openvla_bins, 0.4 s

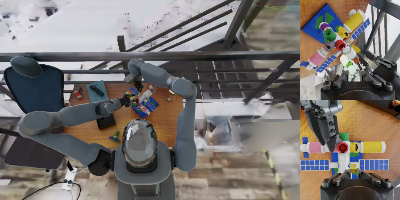R -79 -62 1333, 3 48 88, -69 -62 37, 15. L -97 -21 1239, 58 -24 78, -22 -97 -14, 26. Camera 1370, 0 -48 -88

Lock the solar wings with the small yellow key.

127 131 134 127 128 128 0 128 128 128 128 128 128 67
